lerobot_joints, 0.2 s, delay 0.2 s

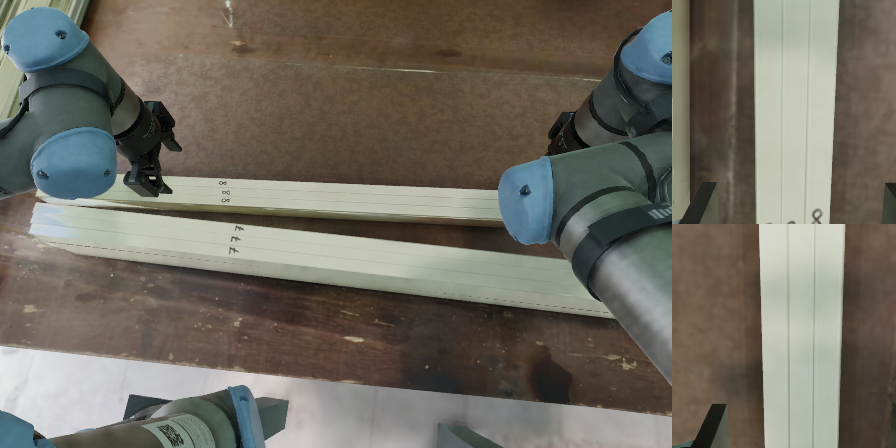R joints -70 -94 -118 -58 90 106, 481 -268 130, 0 0 -100, -100 -5 0, 73. L joints -66 -90 -122 -58 90 -70, 448 351 132, 0 0 -100, 100 5 0, 74. Camera 164 -21 783, 31 11 -94, 13 -99 -8
{"right_j1.pos": -70.4, "right_j2.pos": -94.2, "right_j3.pos": -118.1, "right_j4.pos": -57.5, "right_j5.pos": 89.9, "right_j6.pos": 106.0, "right_grip.pos": 84, "left_j1.pos": -66.3, "left_j2.pos": -90.0, "left_j3.pos": -122.3, "left_j4.pos": -57.8, "left_j5.pos": 90.4, "left_j6.pos": -69.8, "left_grip.pos": 84}

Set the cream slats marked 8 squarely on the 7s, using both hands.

{"right_j1.pos": -70.4, "right_j2.pos": -96.6, "right_j3.pos": -120.3, "right_j4.pos": -53.1, "right_j5.pos": 89.9, "right_j6.pos": 106.0, "right_grip.pos": 84, "left_j1.pos": -66.3, "left_j2.pos": -92.8, "left_j3.pos": -124.4, "left_j4.pos": -53.2, "left_j5.pos": 90.4, "left_j6.pos": -69.8, "left_grip.pos": 84}
